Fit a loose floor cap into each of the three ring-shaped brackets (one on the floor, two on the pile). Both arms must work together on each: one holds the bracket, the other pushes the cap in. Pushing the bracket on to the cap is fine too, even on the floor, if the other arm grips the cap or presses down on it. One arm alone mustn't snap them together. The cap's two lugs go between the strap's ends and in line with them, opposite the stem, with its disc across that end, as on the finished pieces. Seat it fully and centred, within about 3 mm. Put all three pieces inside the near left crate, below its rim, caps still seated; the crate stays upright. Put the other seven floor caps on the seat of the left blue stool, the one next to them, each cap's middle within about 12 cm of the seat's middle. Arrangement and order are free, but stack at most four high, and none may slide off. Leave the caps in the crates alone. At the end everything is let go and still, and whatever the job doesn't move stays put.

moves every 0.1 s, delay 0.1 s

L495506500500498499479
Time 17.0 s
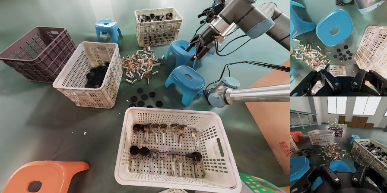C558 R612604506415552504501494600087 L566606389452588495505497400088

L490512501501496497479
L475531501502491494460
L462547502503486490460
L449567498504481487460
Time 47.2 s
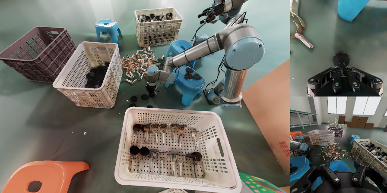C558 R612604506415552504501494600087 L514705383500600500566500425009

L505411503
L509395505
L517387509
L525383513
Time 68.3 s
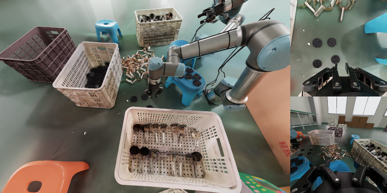C558 R612604506415552504501494600087 L514676355503600492598498519032

L411557434496485500500
L414555436496485500500
L430546447496488500500
L445537458497490500500
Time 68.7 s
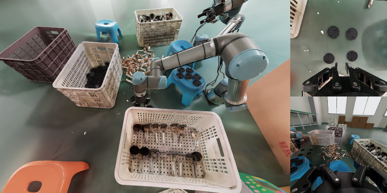C558 R612604506415552504501494600087 L493689340504599489595499531032

L464525472498493500500
L479515483499496500500
L489508490
L495504495
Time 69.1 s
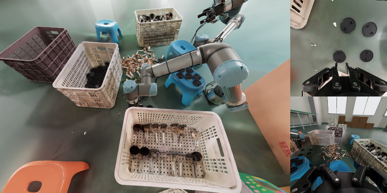C558 R612604506415552504501494600087 L482696332505599487593500537032

L498502497
L499501498
hold
hold
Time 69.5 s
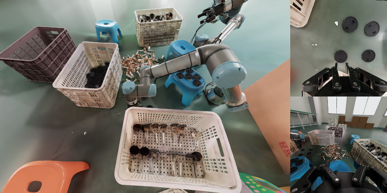C558 R612604506415552504501494600087 L481697331505599487593500538032

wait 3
L500506500
L501511500
L501520500
L501527500500499500500
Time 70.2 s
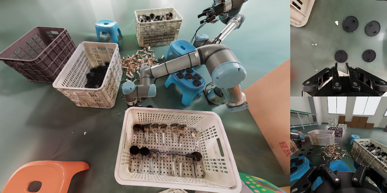C558 R612604506415552504501494600087 L481698331505599487593500538032

L501527500
L501524500
L501519500500499500495
L501514500500500500495
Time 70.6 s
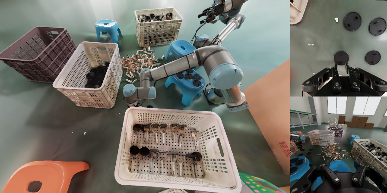C558 R612604506415552504501494600087 L482704331505599487592500538032

L500509500500500500469
L500505500500500500469
L500502500500500500471
L500501500500500500474
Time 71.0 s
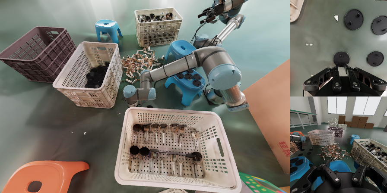C558 R612604506415552504501494600087 L482706331505599487592500538023

L500500500500500500481
L500500500500500500492
L500500500500500500492
R494500494501499499494 L503492501500500500492
R488500488501499498494 L506484502
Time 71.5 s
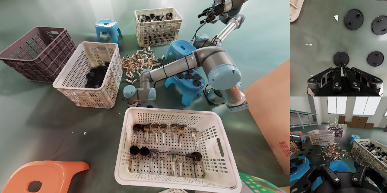C558 R612604506415552504501494600087 L482706331505599487592500538009

R469501471503497495460 L523467510
R452503457504496492460 L539451518
R434505444505494489460 L559440527
R420508435505493487460 L574435534
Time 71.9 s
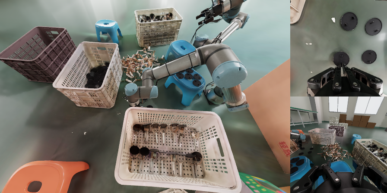C558 R606605500416555504499492600075 L486700332506599487592500539009

R409514433505492486465 L585434539
R403520434504492486480 L592435541
R398528439503491487490 L596437543
R395534445503491487491 L599439544
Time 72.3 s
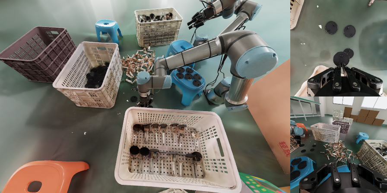C558 R586607485423564501492488599038 L505685341506599487592500539009

R393541452502491488500 L600440544
R392547459501492489500 L601442545
R393553467500492490500 L602443545
R393558473499492490500 L602445545
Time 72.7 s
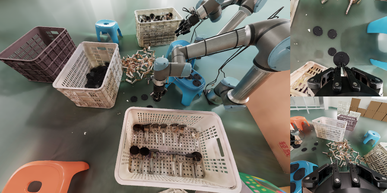C558 R561617472430572497483487598033 L529670352505599487592500539009

R396564481498492491500 L603446545
R397569487498492491500 L603447544
R401574495497492492500 L604450545
R404579500497492493500 L605452545
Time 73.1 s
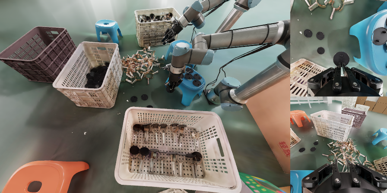C558 R535631466437577492476490597033 L553656363505599487592500539009

R408583506496492493500 L599462542
R411586511496493494500 L593471539
R417586514495493494500 L570495528
R422585516495493495500 L550515519
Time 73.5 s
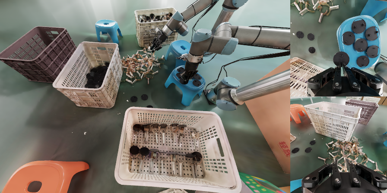C558 R513651467442580486469495595033 L577646374505599487592500539009

R438570514496495496500 L530528511
R451557512497496497500 L517534506
R468537509498497498500 L508531504
R481522506 L504527502
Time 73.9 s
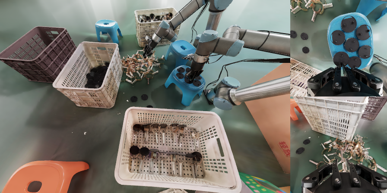C558 R497669470446582480465499594033 L586651377505599487592500539009

R489512503 L502519501500500500523
R495506502 L501513501500500500523
R497503501 L501508501500500500523
R498501500 L500504501500500500523
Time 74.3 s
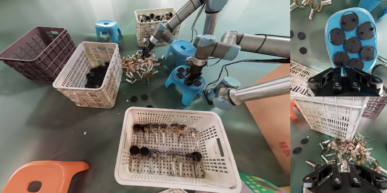C558 R494673471447582479463500593033 L587657377505599487592500539011

L500502501500500500519
L500501501500500500505
hold
hold
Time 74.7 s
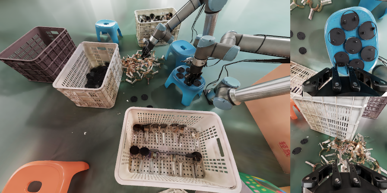C558 R493673471447582479463500593033 L587658377505599487592500539032

hold
R497505499 L497494499501502499531
R494510497501501501500 L495488498501504498531
R485523492503501502500 L479486492504513493540
R477535488504501503500 L465486487506521488540
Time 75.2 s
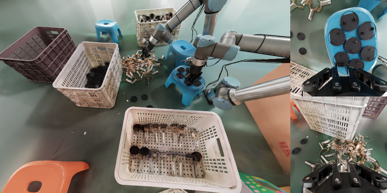C558 R492674471447582479463500593033 L586657377506599487593499537036

R474539487504501503500 L443494479511533482539
R473539487503501503500 L426502473515543478525
R478533490 L412512467521550475512
R482526493 L404519463525555474507
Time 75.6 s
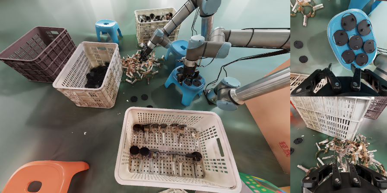C558 R487682468445581482464496593033 L575654373517598492598484513073

R488519495 L399525461530556474500
R492513497 L397529460533557475500
R496508498500500500467 L396535459537556476500
R498504499500500500467 L396539459540555477500
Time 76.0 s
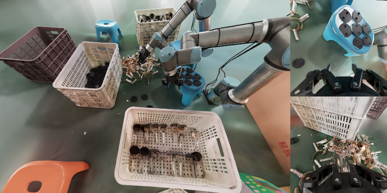C558 R483687467444581483465495593033 L552659365536593501587466465078

R500502499500500500467 L400547460542552480500
L404553461543548481500
R500492499500500500480 L413564465541542484500
R500483499500500500491 L420573468539538486500
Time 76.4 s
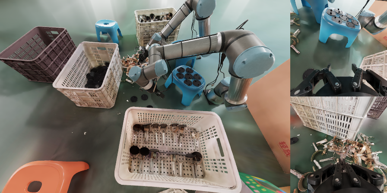C558 R483688466444581483465495593009 L527669356555583510555473421078

R500466499500500500491 L437581474532529489500
R500450500500500500491 L452586479526522492500
R501441498499501499491 L470575486517514495500
R502437497497503499491 L483562491511508497500
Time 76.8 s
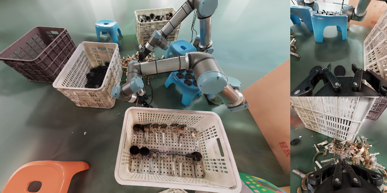C558 R483682466444581483465495593009 L510687350566573516530493405078

R506437484486511495491 L491541494506504498500
R510438471476520490491 L496525496503502499500
R516441453462532483491 L498513497
R521443440452541476491 L499507498
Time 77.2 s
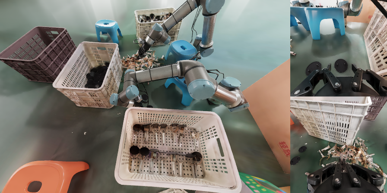C558 R484667463446581480472506596009 L507699349569571517525499403078

R524447430445548470491 L499503498
R526449424442552465491 L500502498
R527453422442553459491 L500501498
R528455420442553455491
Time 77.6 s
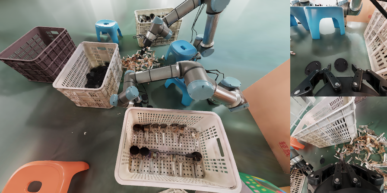C558 R489655447453580463514548587009 L507700348569570517524500403078

R529456419443553450491
R529457418444552447491
R529457417446551442491
R530457415447550438491
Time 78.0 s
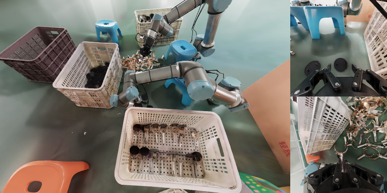C558 R495645429463575445564564543009 L507700348569570517525500403078

R528461420451546437491
R527463424455542438491
R522469437463534447491
R518475449471526457491
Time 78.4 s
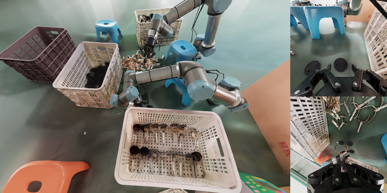C558 R501637412472565429594534495009 L507700348569570517525500403078

R513482466481517470491
R508489479488510482491
R504494489494505491491
R502497495497502496491
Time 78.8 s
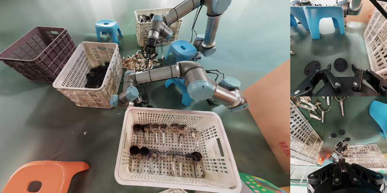C558 R504632402477558422597503474009 L507700348569570517525500403078

R501498498
hold
hold
hold
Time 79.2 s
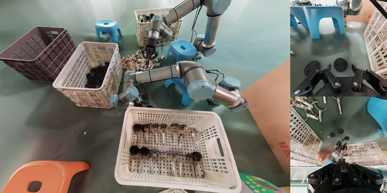C558 R505631401478557421596500473009 L507700348569570517525500403078

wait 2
L506505502
L512511504
L519518506
L524524507
L521523506
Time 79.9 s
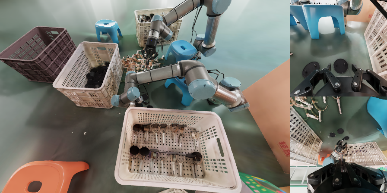C558 R505631401478557421596500473009 L509702349569570517524500403078

L516520505
L510515503
L505511502
L502507501
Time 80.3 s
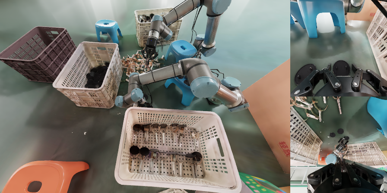C558 R505631401478557421596500473009 L514707350569570517524500403078

L501505501
L500503500
L500502500
hold
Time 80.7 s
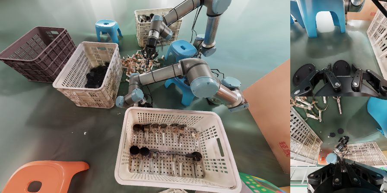C558 R505631401478557421596500473009 L514708350569570517525500403079

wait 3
L500503500
L500503500
L500503500
L500503500
L500503500
L500503500
L500503500
L500503500
L500503500
L500503500
L500500500
L500497500
L500497500
L500497500
L500498500
L500498500
L500498500500500500470
L499499500500500500470
L499499500500500500470
hold
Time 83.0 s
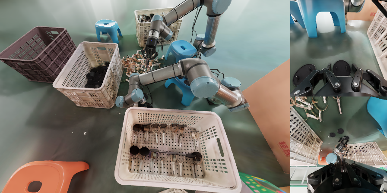C558 R505631401478557421596500473009 L514708350569570517525500403075

L499500500500500500478
L500501499500500500484
L500501499500500500484
L500501499500500500484
hold
R500500498 L500493500
R500499497 L500485500
R500497493 L498472509499493502490
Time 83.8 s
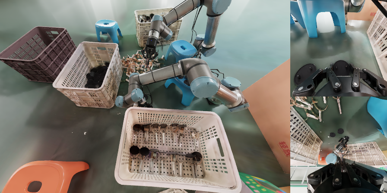C558 R505631401478557421596500473009 L514708350569570517525500403065

R500495489501500499491 L495460517498487504490
R500492483 L491446532497474507490
R500490479502501499491 L488436544496464508490
R500489475 L485427555497455507490
